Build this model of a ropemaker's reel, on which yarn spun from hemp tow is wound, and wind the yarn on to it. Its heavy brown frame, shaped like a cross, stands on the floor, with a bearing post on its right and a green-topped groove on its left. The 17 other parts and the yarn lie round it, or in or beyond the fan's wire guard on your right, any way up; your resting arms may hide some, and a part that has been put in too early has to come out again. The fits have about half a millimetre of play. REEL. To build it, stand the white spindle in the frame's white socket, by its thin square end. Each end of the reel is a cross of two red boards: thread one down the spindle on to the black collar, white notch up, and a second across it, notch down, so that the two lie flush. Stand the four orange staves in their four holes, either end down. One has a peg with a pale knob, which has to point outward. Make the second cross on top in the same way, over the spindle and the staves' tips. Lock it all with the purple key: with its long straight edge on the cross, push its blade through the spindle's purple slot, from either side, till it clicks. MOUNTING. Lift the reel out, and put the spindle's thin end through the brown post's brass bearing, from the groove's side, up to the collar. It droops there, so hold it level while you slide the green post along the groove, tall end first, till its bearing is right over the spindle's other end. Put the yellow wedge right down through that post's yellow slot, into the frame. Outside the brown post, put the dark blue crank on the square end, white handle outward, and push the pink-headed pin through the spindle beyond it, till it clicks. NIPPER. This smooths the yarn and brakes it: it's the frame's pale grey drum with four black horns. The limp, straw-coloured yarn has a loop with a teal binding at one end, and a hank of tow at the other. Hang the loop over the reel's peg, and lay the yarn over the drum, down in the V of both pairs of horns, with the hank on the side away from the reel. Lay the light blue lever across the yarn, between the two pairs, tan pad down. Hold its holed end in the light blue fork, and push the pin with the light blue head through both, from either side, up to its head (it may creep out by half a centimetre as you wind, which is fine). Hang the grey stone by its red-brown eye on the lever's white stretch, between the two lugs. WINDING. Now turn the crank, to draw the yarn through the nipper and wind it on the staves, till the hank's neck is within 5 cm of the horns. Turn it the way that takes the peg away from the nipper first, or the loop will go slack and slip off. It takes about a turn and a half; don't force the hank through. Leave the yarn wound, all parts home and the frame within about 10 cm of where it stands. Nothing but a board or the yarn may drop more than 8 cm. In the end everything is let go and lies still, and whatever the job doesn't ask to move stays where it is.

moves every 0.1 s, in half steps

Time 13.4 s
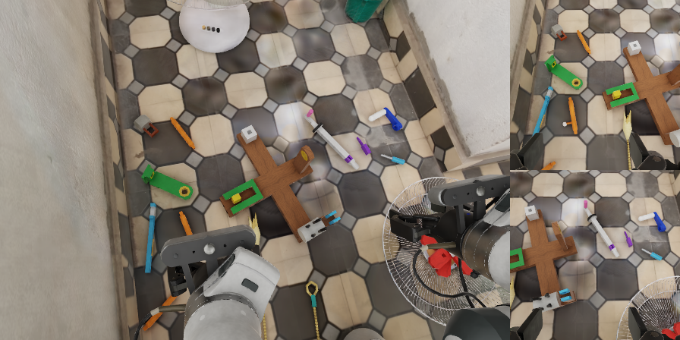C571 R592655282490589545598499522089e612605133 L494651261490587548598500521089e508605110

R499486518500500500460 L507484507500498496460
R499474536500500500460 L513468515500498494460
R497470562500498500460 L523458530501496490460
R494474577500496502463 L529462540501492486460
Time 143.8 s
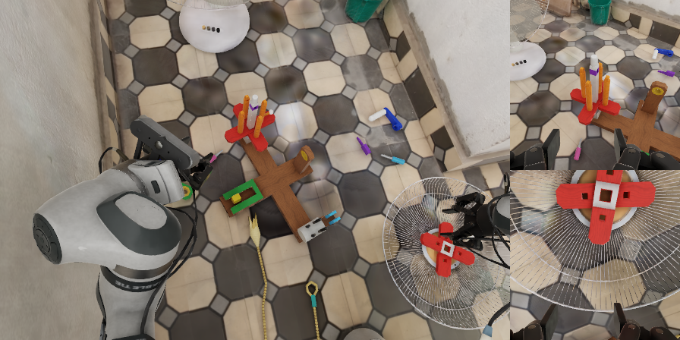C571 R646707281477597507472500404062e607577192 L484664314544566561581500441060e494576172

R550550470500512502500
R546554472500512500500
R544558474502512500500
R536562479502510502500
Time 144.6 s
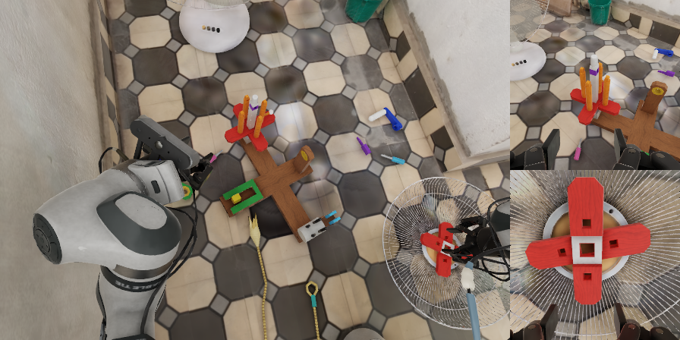C571 R659727272477597510459500409062e611579210 L484664314544566561581500441060e494576172

R504504500
hold
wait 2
R494520504
R491542507502500500500
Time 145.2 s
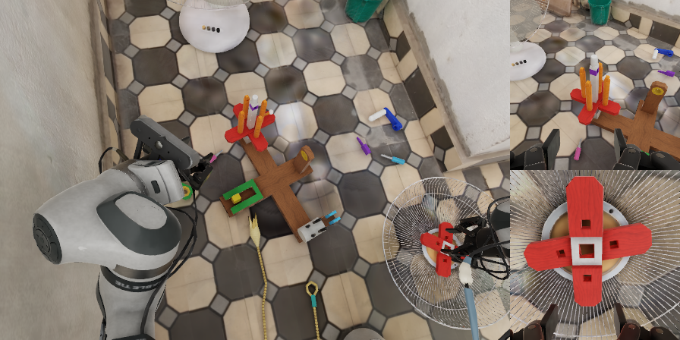C571 R659730272476597511459500409062e611580213 L484664314544566561581500441060e494576172

R487566507
R485570509
R489550511
R495534508
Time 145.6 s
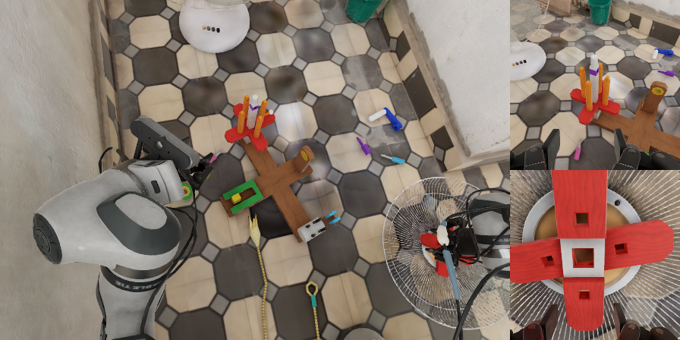C571 R656742273477597511459500409062e612584226 L484664314544566561581500441060e494576172

R500514504
R502504500
R502500502502500498460
R500500502502500500460
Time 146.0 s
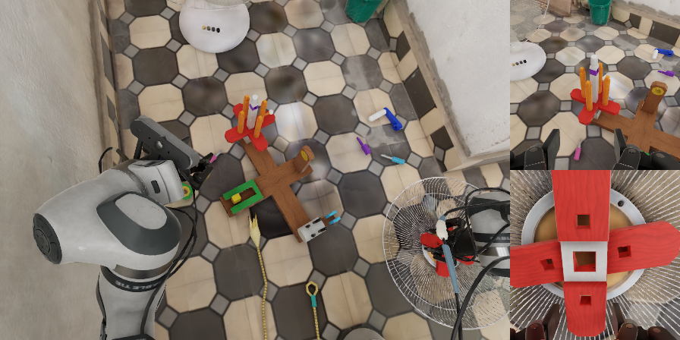C571 R656743274477597511459501409054e612585228 L484664314544566561581500441060e494576172

R498500500502500500460
R500500500500500500460
R500500500500500500460
R500500500500500500460
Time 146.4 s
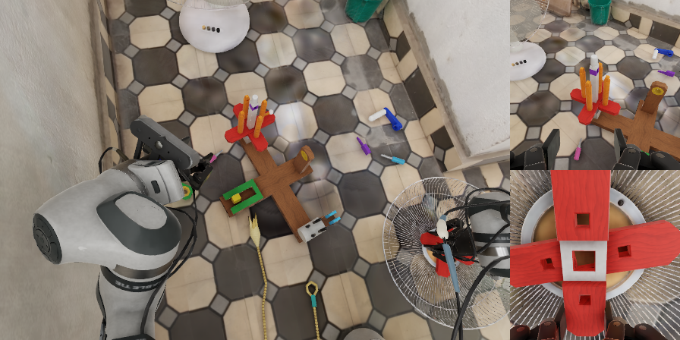C571 R656743274477597512459501409041e612585227 L484664314544566561581500441060e494576172

R500478500500500500460
R500456500
R492432503504486498490
R484428503505474494490
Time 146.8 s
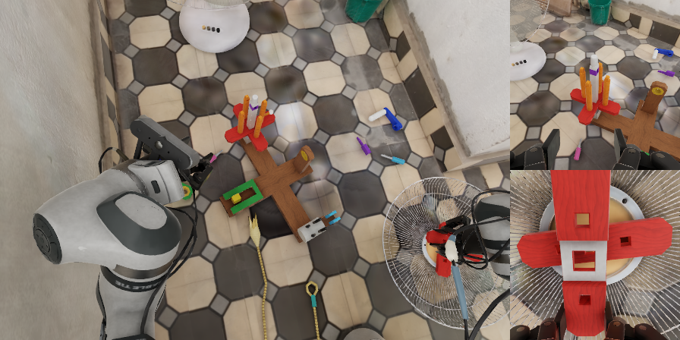C571 R655734275478597512466504406041e611581217 L484664314544566561581500441060e494576172

R479432508507466491490
R477436510507460491490
R477438512507460491490
R475438514507460489490
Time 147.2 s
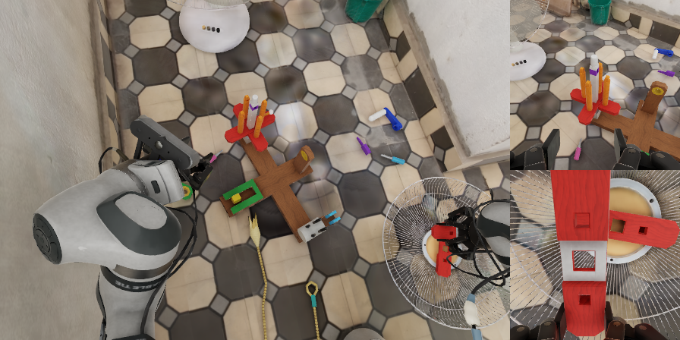C571 R651720278481597513495512401041e609577200 L484664314544566561581500441060e494576172

R469440519507458489490
R467442519505458490490
R466446521505460492490
R464446523505460492490
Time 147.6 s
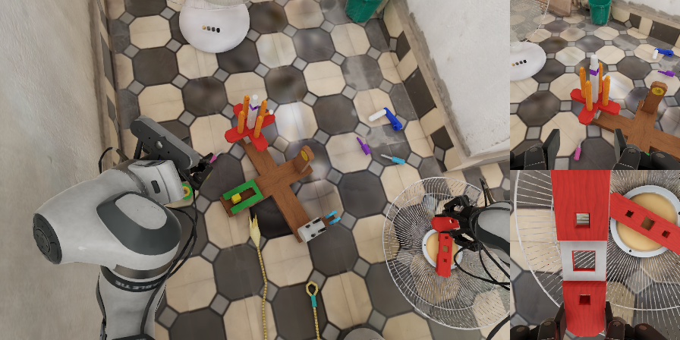C571 R644708283485598512527516405041e606577187 L484664314544566561581500441060e494576172

R462448525505458492490
R460450525505458490490
R458454527505458490490
R456456528505458492490
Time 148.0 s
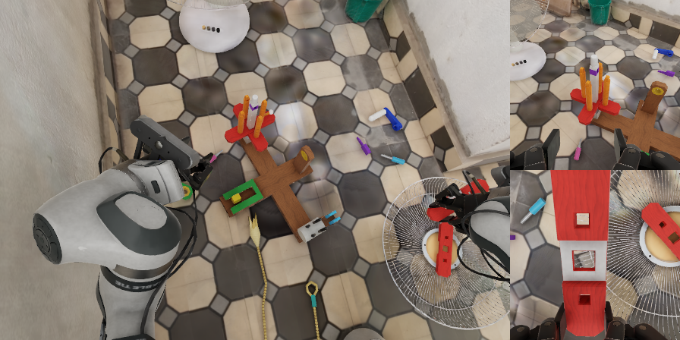C571 R635697289489599513557517420041e605578180 L484664314544566561581500441060e494576172

R454458532503458492490
R454460532503460490490
R452464532503460490490
R452464532503458492490
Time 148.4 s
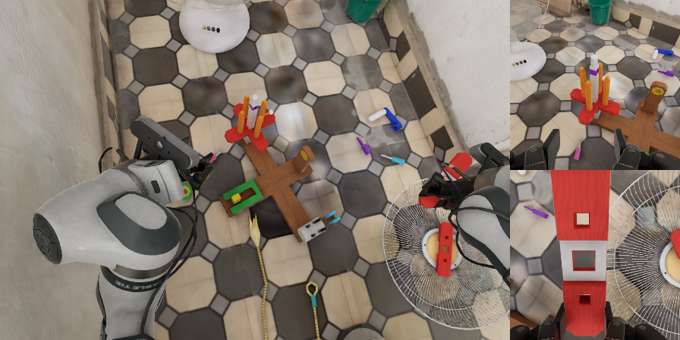C571 R625689296492599513581514442041e605578179 L484664314544566561581500441060e494576172

R453466534501458492490
R451468536501458490490
R449472536501458490490
R449474538501458490490
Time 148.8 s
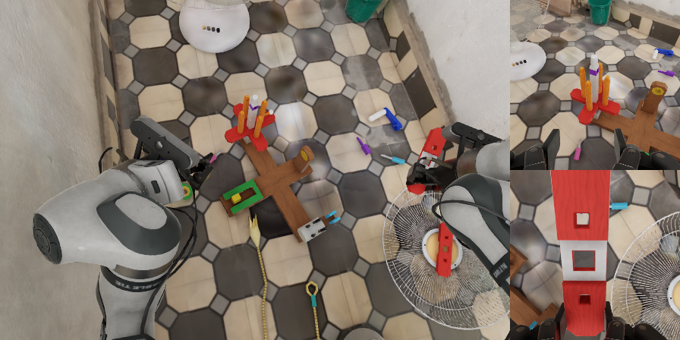C571 R614682303495599513595508472041e606577182 L484664314544566561581500441060e494576172

R451474538501458490490
R449476538499458490490
R447480538499458490490
R447480540499460490490
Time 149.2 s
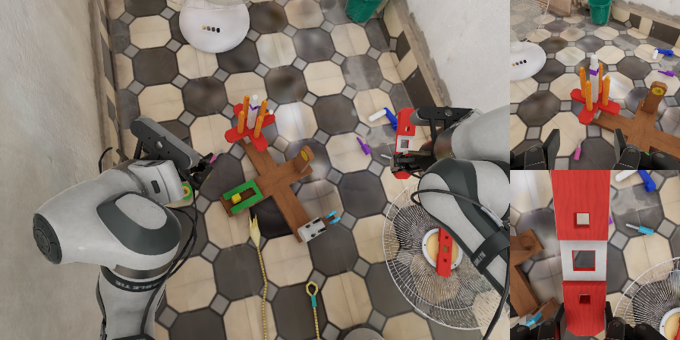C571 R603677311499599513600501503041e605577187 L484664314544566561581500441060e494576172

R447482540499458490490
R447482540499458490490
R447484540497458490490
R447486540497458488490
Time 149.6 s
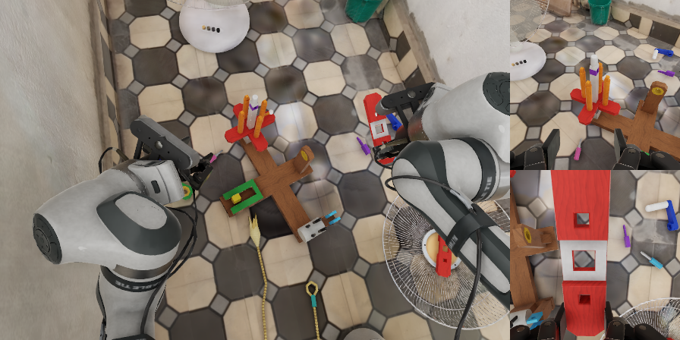C571 R591674319502599513593494535041e602576195 L484664314544566561581500441060e494576172

R447488542497460488490
R445488543497458490490
R445490541497458490490
R445490543497458490490
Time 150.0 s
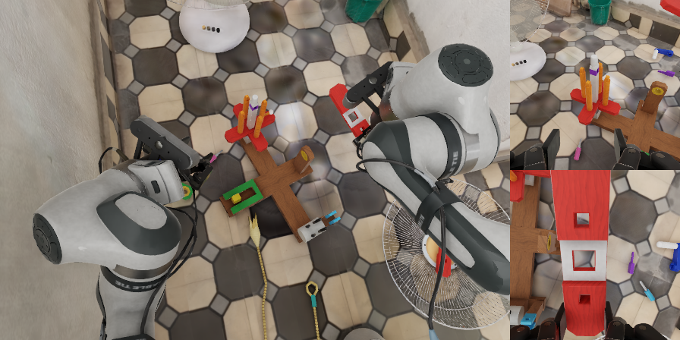C571 R579671328506599513577487563041e598577204 L484664314544566561581500441060e494576172

R443492541495458488490
R445494543495460488490
R445494543495460490490
R445496543495458490490
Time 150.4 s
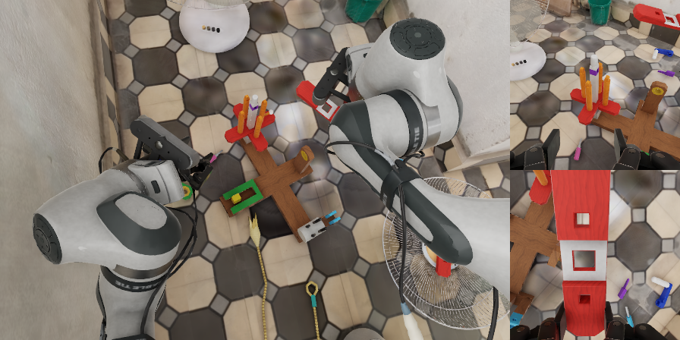C571 R567670336509599513552484584041e591579214 L484664314544566561581500441060e494576172

R445496541493458489490
R443498543495458488490
R443500543493458489490
R445502543493460491490
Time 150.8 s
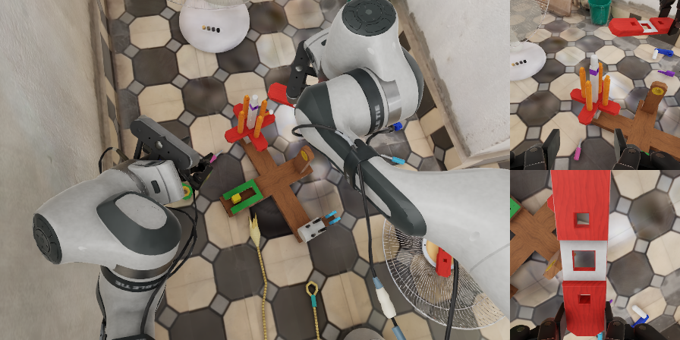C571 R555670344513598513522485596041e585583223 L484664314544566561581500441060e494576172

R445502543493460489490
R443504543493458489490
R443506541493458489490
R443508545491458489490
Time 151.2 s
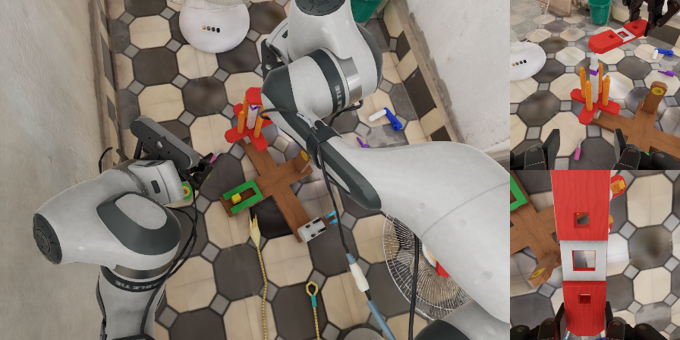C571 R543671353517598513489489599041e577589234 L484664314544566561581500441060e494576172

R445512543491460489490
R443514543491460489490
R447516540491460489490
R453518536491462491490
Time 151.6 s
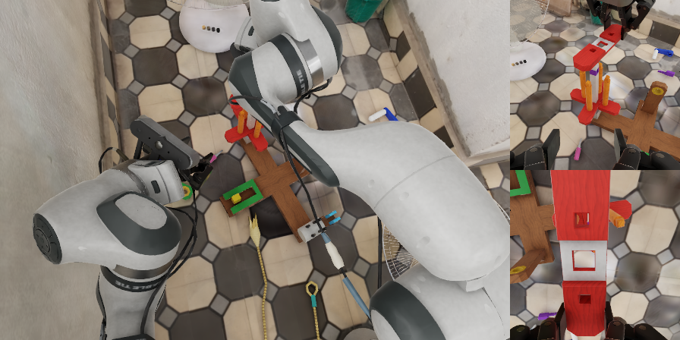C571 R532675361521597512459497591041e570599244 L484664314544566561581500441060e494576172

R466516527493474493490
R478512520496484494490
R489504509498492496490
R494500502
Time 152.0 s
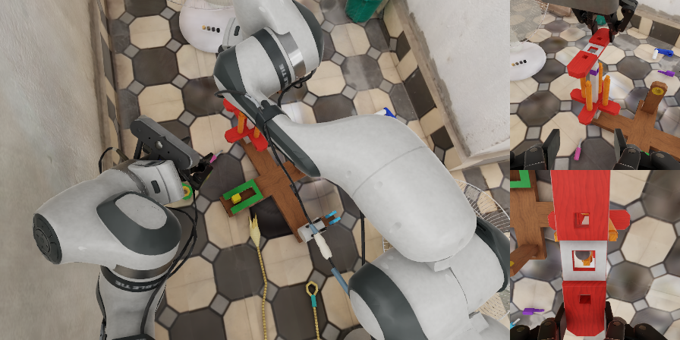C571 R528677364522597512450501587041e567605249 L484664314544566561581500441060e494576172

hold
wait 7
R502506500500500502490
R504512500498500504490
R502510500
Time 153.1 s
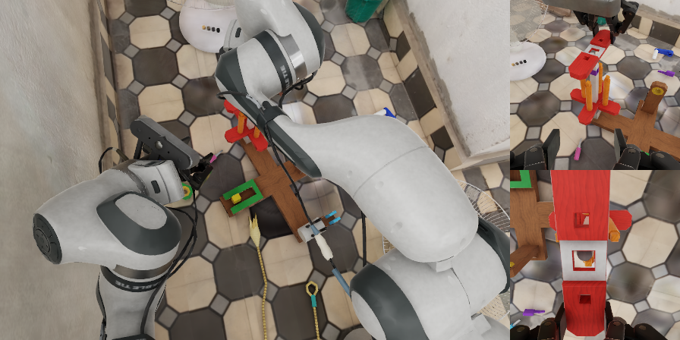C571 R529678364522597512450501587041e568604248 L484664314544566561581500441060e494576172

R500506500498500504490
R498506500498500506490
R500506500
R502504502
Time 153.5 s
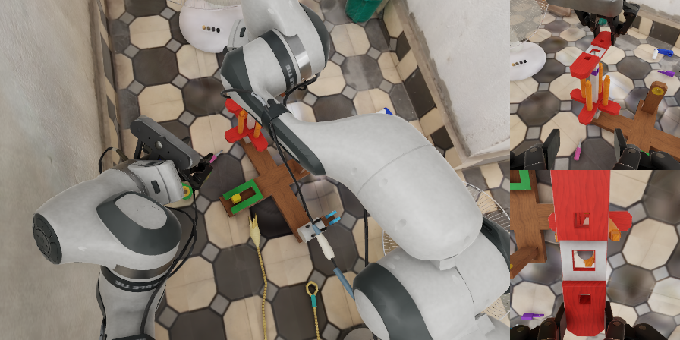C571 R529679364519598511450500587041e568604249 L484664314544566561581500441060e494576172

R496506498
R494512498
R498514500
R498514502
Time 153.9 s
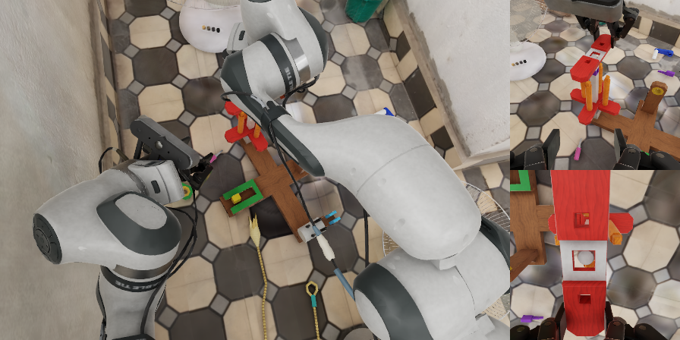C571 R529681364519598511450500587041e568604248 L484664314544566561581500441060e494576172

R498514502
R498514502
R498514504
R498516504
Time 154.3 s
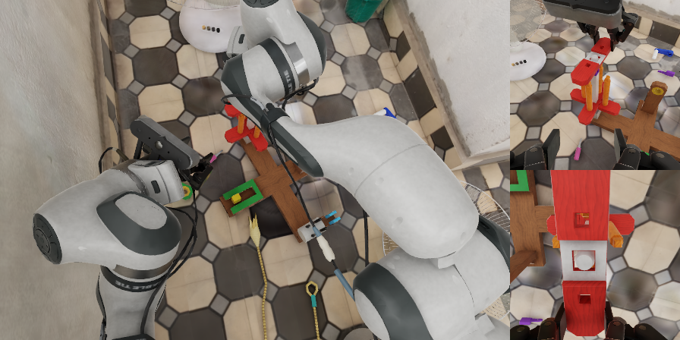C571 R529683364519598511450500587041e568604249 L484664314544566561581500441060e494576172

R500514504
R498514502
R498514502
R498514502
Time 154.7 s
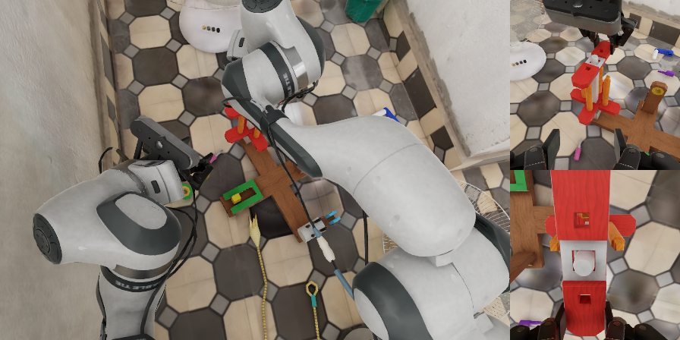C571 R529686364519598511450500587041e568604249 L484664314544566561581500441060e494576172

R498514504
R498514504
R498514502
R500514502
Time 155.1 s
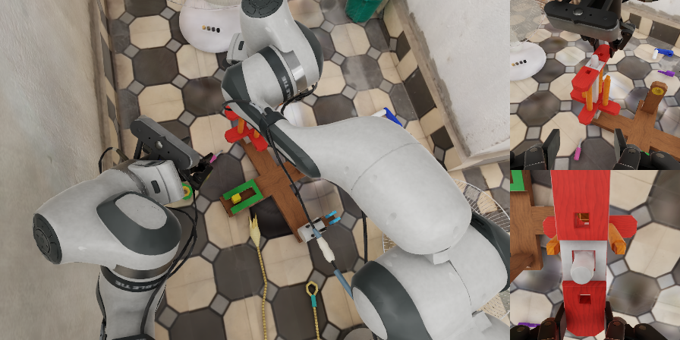C571 R529689364519598511450500587041e568605249 L484664314544566561581500441060e494576172

R500514502
R500514502
R500514502
R500510504
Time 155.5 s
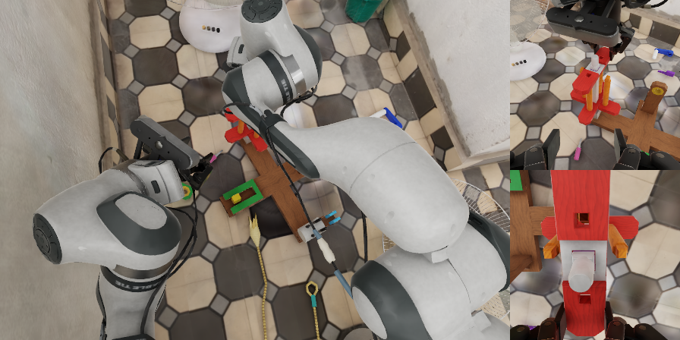C571 R529691364519598511450500587041e568605249 L484664314544566561581500441060e494576172

R498504504
hold
hold
hold
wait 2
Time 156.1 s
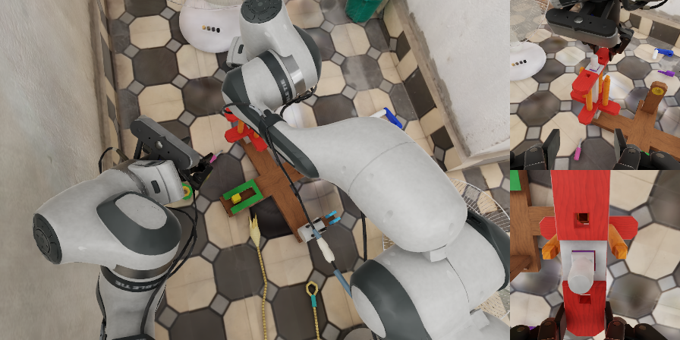C571 R528691364519598511450500587041e568605249 L484664314544566561581500441060e494576172

hold
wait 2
R502498500504500500490
R502498498506498500490
R502498496
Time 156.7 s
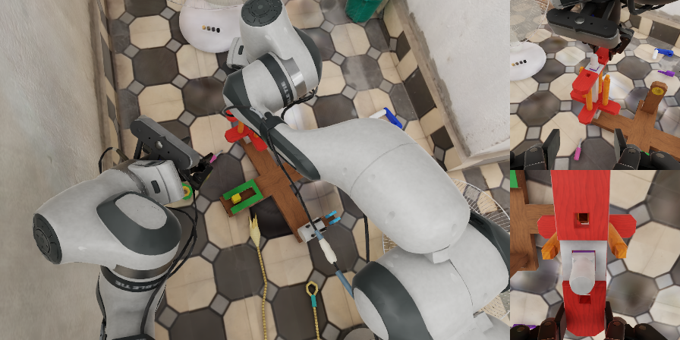C571 R529691364519597513449498586041e568604249 L484664314544566561581500441060e494576172

R500500496
R500506500
R500512500
R500514500
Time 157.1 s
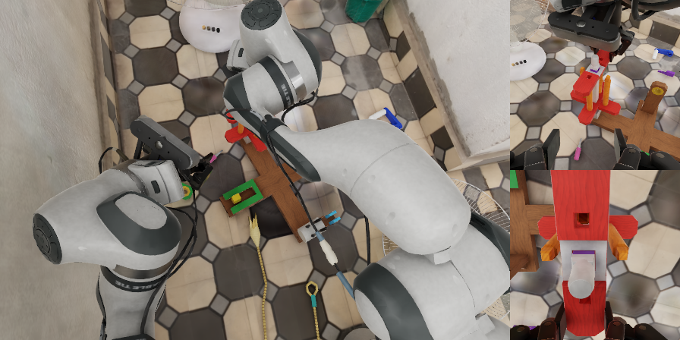C571 R529692364519597513449498586041e568604249 L484664314544566561581500441060e494576172

R500514500
R500510500
R500512500
R500510500
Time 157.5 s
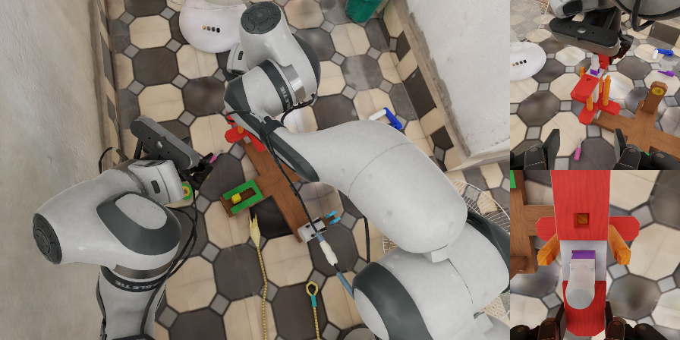C571 R529695364519597513449498586041e568604249 L484664314544566561581500441060e494576172

R500510500
R500506500
hold
hold
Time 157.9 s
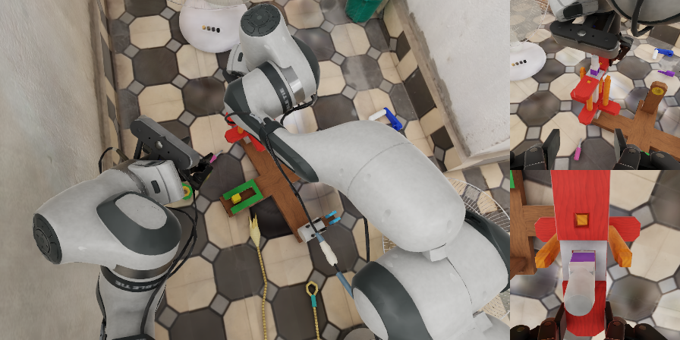C571 R528696364519597513449498586041e568605249 L484664314544566561581500441060e494576172

hold
R500500500500500500514
R500498500500500500510
R500498500500500500510
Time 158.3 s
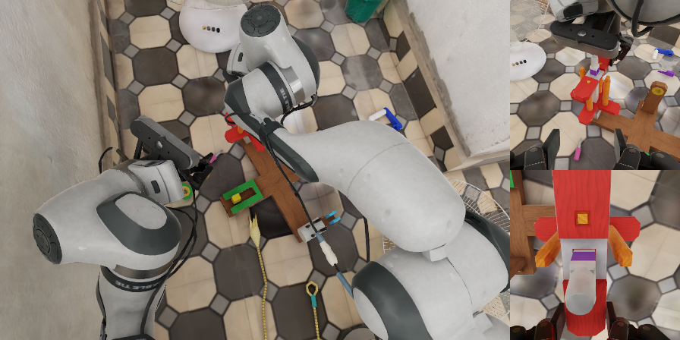C571 R529696364519597513449498586048e568605249 L484664314544566561581500441060e494576172

R500498500500500500505
hold
hold
R496478496
R491456493
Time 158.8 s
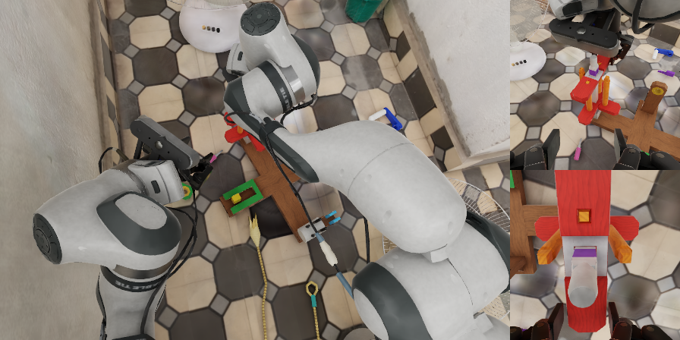C571 R528693364519597514449498586051e569604248 L484664314544566561581500441060e494576172

R502440480500506500511
R516444469498512502511
R543474458498520506508
R558496451501526508500
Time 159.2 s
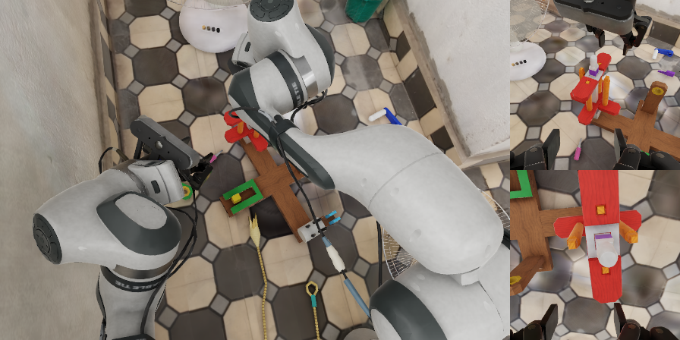C571 R533684357518598511460497592062e572597242 L484664314544566561581500441060e494576172

R568510448501528508500
R564506449500528506500
R562502449500528506500
R562504449500526506500
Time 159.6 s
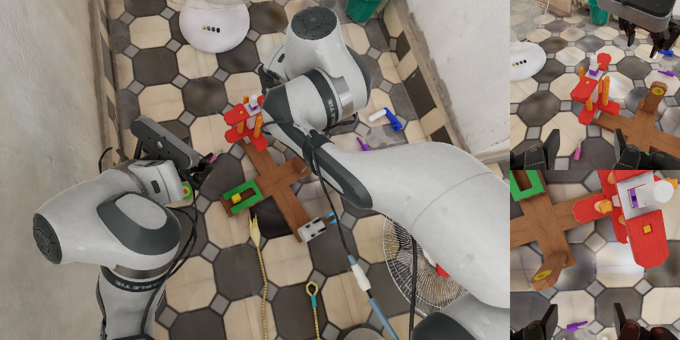C571 R548684346516598507481496598062e579588233 L484664314544566561581500441060e494576172

R562506449501526508500
R562504451500528506500
R564504451500528506500
R562506449500528506500
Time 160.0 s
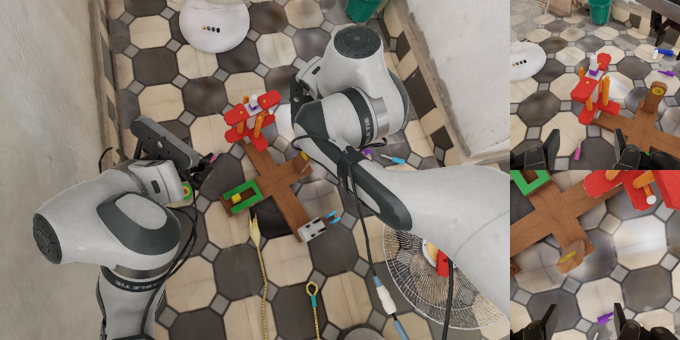C571 R561685336513599504502496600062e586582224 L484664314544566561581500441060e494576172

R562508449500528506500
R562508449498526504500
R560506451498526504500
R562506451498528504500
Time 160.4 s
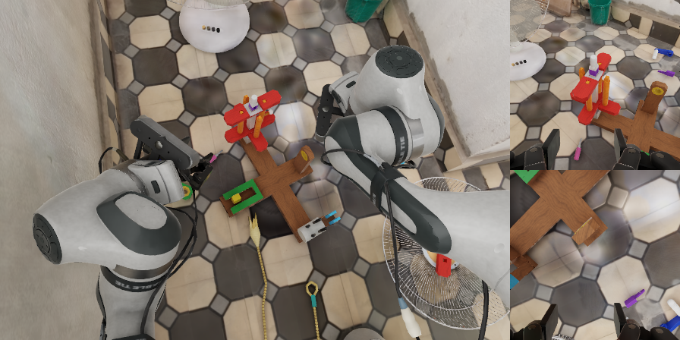C571 R575687326511599500523497597062e592579215 L484664314544566561581500441060e494576172

R564508451500528504500
R562510451500528504500
R560510451498528504500
R562510451498528502500
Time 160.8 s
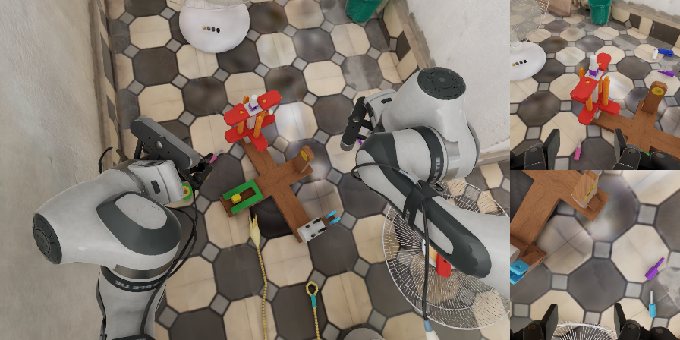C571 R589689315508600497544499590062e597577206 L484664314544566561581500441060e494576172

R562510451498528502500
R564510449498526502500
R564512451498526502500
R564512453498528500500
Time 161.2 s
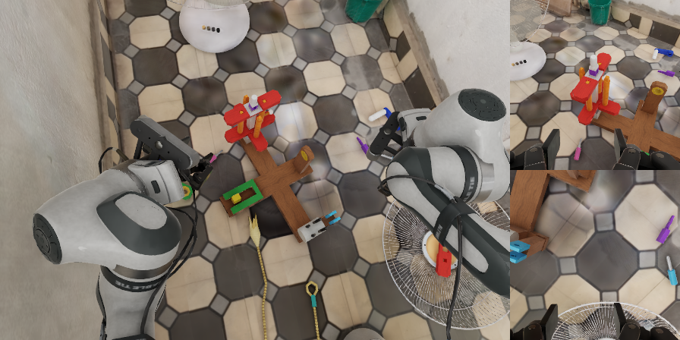C571 R602691305505600493562502578062e601576199 L484664314544566561581500441060e494576172

R562514453498528500500
R562514453498528500500
R564516453498528500500
R564516453498526498500
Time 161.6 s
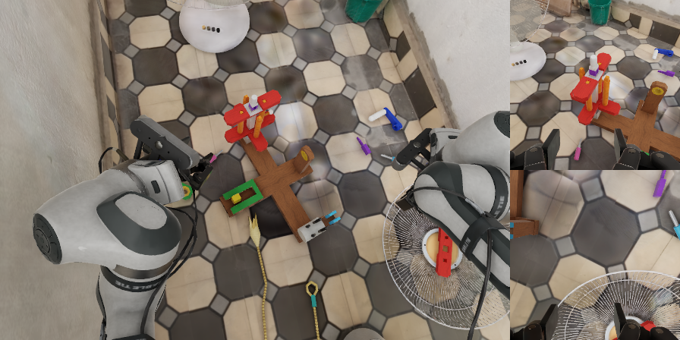C571 R616694295503599490577504563062e604576193 L484664314544566561581500441060e494576172

R562518453496526498500
R562520453496528498500
R565520455496528498500
R565522455498528498500
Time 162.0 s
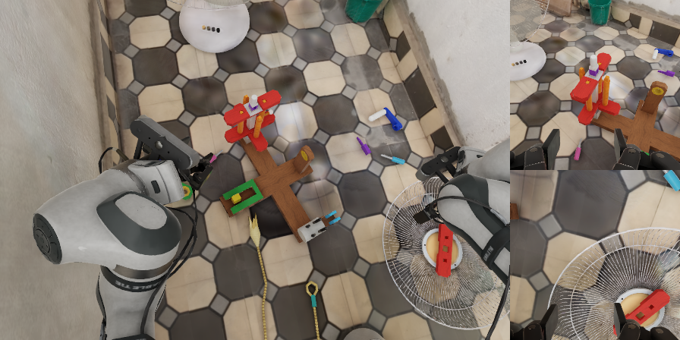C571 R629699285501599486589506545062e605577190 L484664314544566561581500441060e494576172

R563524455498528498500
R560526453496526498500
R561528455496526498500
R561532459496528496500
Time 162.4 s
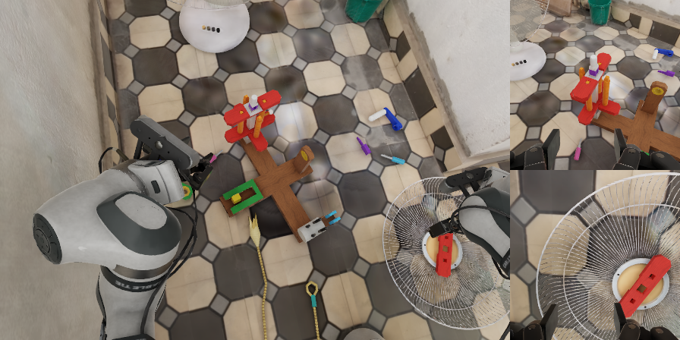C571 R642704274498599483597506525062e606577189 L484664314544566561581500441060e494576172

R563538459496528496500
R559538459494526496500
R559542461494526496500
R557544463494526496500
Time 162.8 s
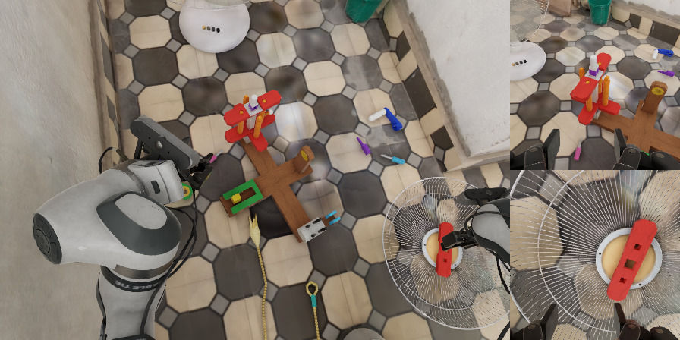C571 R654712265496598479600505504062e607577195 L484664314544566561581500441060e494576172

R553550466496528496500
R552554468496528496500
R544558472494526496500
R540562477494524496500
